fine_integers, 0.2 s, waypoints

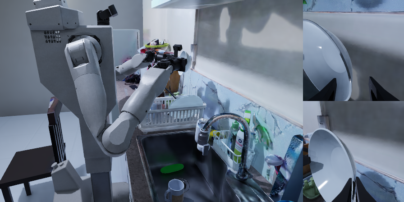R 536 -71 635, 75 66 -1, 66 -75 0, 6. L 539 82 620, 80 -59 -10, 58 81 -8, 44. Camera 168 -1190 826, 14 93 -34, 99 -15 0
53635,-7095,63468,-18062,-6842,-17958,565,53939,8214,61997,4644,16314,-5333,4373

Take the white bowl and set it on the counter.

53635,-7095,63467,-18060,-6856,-17967,0,54497,7787,61922,4668,16293,-5293,4385
